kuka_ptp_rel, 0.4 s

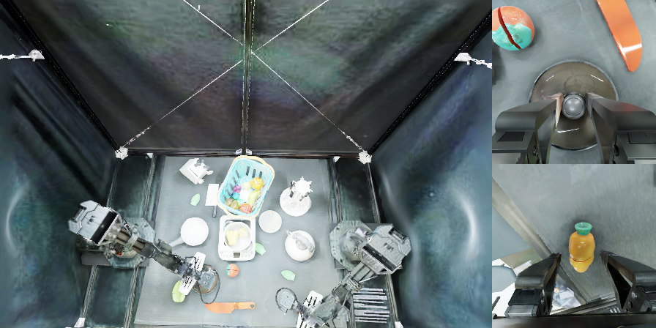R joints 47 11 30 0 49 76, -259 -247 30, 1 0 -100, 89 -46 0, 54. L joints -24 0 50 5 10 -6, -139 147 29, -19 -44 -88, -92 39 1, 24. Camera -211 11 1255, 43 -2 -90, 1 -100 2

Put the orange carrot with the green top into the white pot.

R: PTP_REL {A1 -0.02, A2 0.08, A3 -0.07, A4 0.05, A5 0.06, A6 -0.05}
R: GRIP(48.0)
L: GRIP(14.2)
